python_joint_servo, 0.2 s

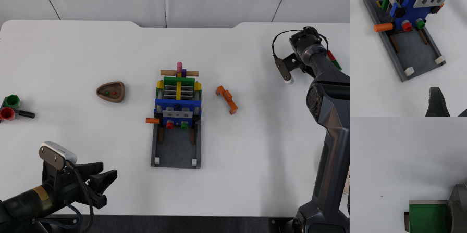R joints -5 144 -112 -37 52 -93, 521 -460 27, 16 -48 -86, 95 32 0, 9. L joints -44 27 -16 -11 29 -18, 128 154 235, 51 -63 -59, -46 -78 43, 40. Camera -1 1 858, 38 0 -92, -1 -100 0
right.servo_j([-0.096, 2.510, -1.960, -0.646, 0.913, -1.626])
right.gripper.move(0.009)
left.servo_j([-0.775, 0.476, -0.278, -0.194, 0.513, -0.308])
left.gripper.move(0.040)

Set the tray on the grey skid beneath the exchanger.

right.servo_j([-0.092, 2.464, -1.956, -0.631, 0.958, -1.656])
right.gripper.move(0.000)
